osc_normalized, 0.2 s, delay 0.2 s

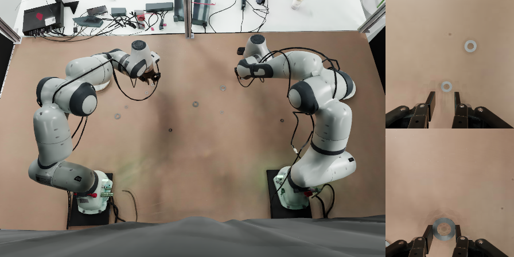R 620 -327 49, 1 -2 -100, -2 -100 2, 36. L 600 244 43, 0 0 -100, 2 -100 0, 31. Camera -143 -3 1309, 33 0 -95, -2 -100 -1

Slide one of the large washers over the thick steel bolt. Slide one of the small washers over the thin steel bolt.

[0.000, 0.000, 0.000, 0.000, 0.000, 0.000, 1.00, -0.001, 0.001, -0.023, 0.000, 0.000, 0.000, 0.29]
